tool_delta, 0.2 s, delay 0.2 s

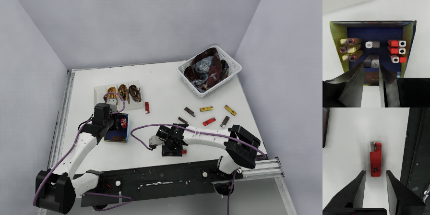R 60 948 266, -18 98 -1, 3 0 -100, 40. L -267 881 398, 4 75 66, 100 1 -7, 23. Camera 987, -1 87 48, 100 2 0

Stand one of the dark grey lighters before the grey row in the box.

R503499523500500500501 L498502523499507499489
